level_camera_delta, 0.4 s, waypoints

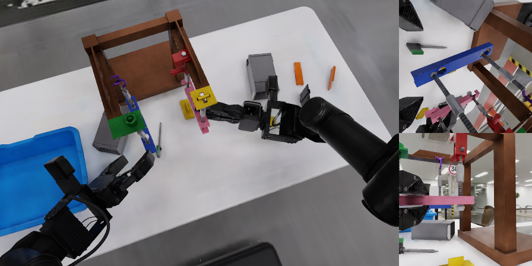R 3 688 326, -98 -2 17, -2 100 0, 14. L -154 701 203, 41 48 78, 79 -61 -4, 92. Camera 817, 0 94 35, 100 0 0

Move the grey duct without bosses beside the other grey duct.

R500500500500500500486 L425496523496513549499
